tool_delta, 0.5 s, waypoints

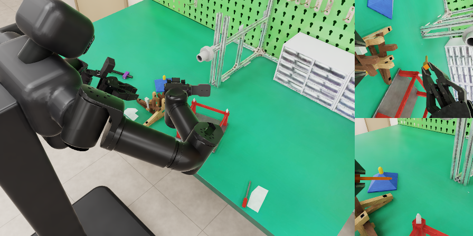R -3 887 1039, -2 59 81, -2 81 -59, 12. L -179 911 1018, 86 47 22, 25 0 -97, 34. Camera 1057, 1 72 69, 100 -1 0

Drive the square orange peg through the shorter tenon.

R507495511476496554488 L500500500500500500501
